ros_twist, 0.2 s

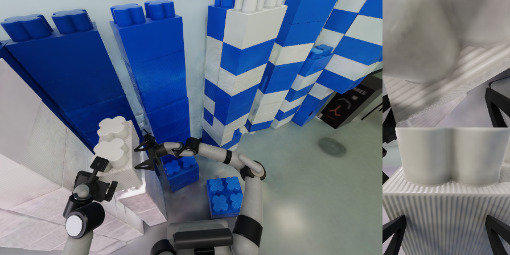R 308 256 967, -22 97 -12, 98 22 -4, 90. L 215 368 972, 65 3 -76, -29 -92 -28, 90. Camera -51 25 1546, 67 -3 -75, -7 -100 -3

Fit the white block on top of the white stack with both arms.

right_twist: {linear: {x: -0.034, y: -0.003, z: -0.028}, angular: {x: -0.03, y: -0.13, z: 0.05}}
right_gripper: {position: 0.090}
left_twist: {linear: {x: -0.025, y: -0.005, z: -0.042}, angular: {x: 0.00, y: 0.00, z: 0.00}}
left_gripper: {position: 0.089}
